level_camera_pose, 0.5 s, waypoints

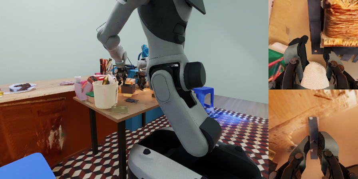R 65 312 1353, -7 98 19, 94 0 33, 13. L -109 237 1203, 2 99 13, 96 2 -29, 26. Camera 352, 0 23 97, 100 0 0
R516578588493598519594500533013 L473559551502599513596502471026

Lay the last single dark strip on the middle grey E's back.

R515570586492598516589500546000 L472557543502599512596501471060
